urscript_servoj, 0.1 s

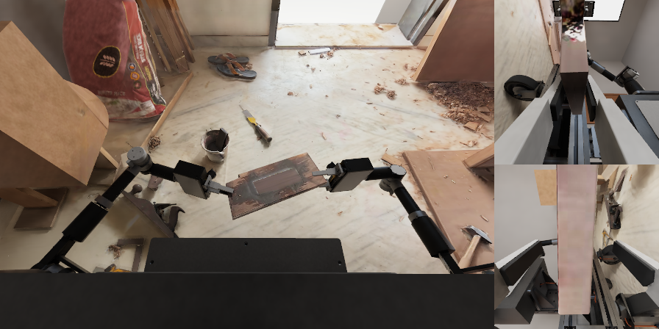R joints 114 -63 -112 -57 122 95 -15, 461 -218 325, -11 99 0, -1 0 -100, 75. L joints -96 -82 118 -88 -99 80 0, 411 52 338, -30 -95 -1, 0 -1 100, 19. Torso joints 38. Base. Camera 147 1 954, 51 -1 -86, 0 -100 1
servoj([1.9882, -1.1056, -1.9468, -0.9935, 2.1338, 1.6515, -0.2543]) # right
rq_move(20) # right
servoj([-1.6697, -1.4324, 2.0524, -1.5401, -1.7312, 1.4026, -0.0023]) # left
rq_move(197) # left
set_torso([0.038])
set_base([0.000, 0.000, 0.0000])

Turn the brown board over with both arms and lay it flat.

rq_move(41) # right
servoj([-1.6697, -1.4324, 2.0524, -1.5401, -1.7312, 1.4026, 0.0005]) # left
rq_move(255) # left
set_base([0.000, 0.000, 0.0002])
